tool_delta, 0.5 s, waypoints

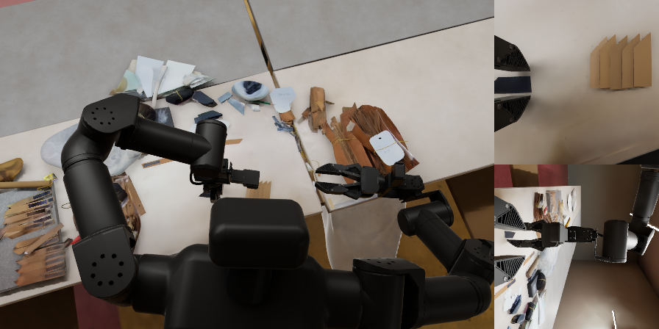R 218 1114 370, -100 0 10, 10 0 100, 33. L -71 1275 366, 1 100 0, -10 0 -100, 33. Camera 1295, 2 94 34, 100 -2 0

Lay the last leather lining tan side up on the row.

R500500500500500500501 L499501508500500500500
